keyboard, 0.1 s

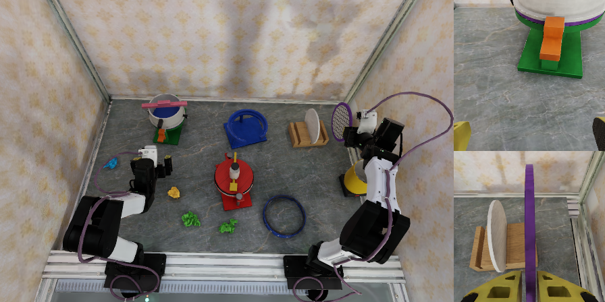R 455 770 538, -5 54 84, 100 3 4, 6. L -271 922 494, -9 47 88, 100 4 8, 93. Camera 995, 2 87 50, 100 -2 0

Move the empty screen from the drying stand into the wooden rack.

R> a3 f15 w13 x6
